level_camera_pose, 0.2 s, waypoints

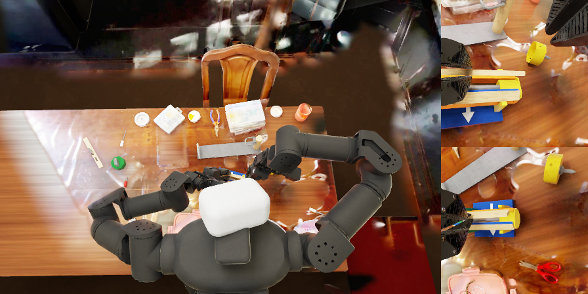R 111 1100 259, -27 96 1, -26 -7 -96, 12. L 34 1208 287, 58 77 26, -23 46 -86, 9. Camera 1325, 0 94 33, 100 0 0
R528775315473596501474493404012 L509802322558577526477546414009

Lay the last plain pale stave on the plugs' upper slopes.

R528775315474597500474493404012 L509805322558577526477546414000
